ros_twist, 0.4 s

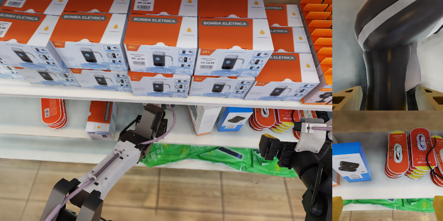R 274 -278 211, 82 -1 -57, -1 -100 1, 94. L 397 105 18, 68 -6 -73, -9 -100 -1, 54. Camera 49 35 756, 47 3 -88, 6 -100 0

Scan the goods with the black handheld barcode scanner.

right_twist: {linear: {x: 0.000, y: 0.000, z: 0.000}, angular: {x: 0.00, y: 0.00, z: 0.00}}
right_gripper: {position: 0.094}
left_twist: {linear: {x: 0.000, y: 0.000, z: -0.001}, angular: {x: 0.00, y: 0.00, z: 0.00}}
left_gripper: {position: 0.013}
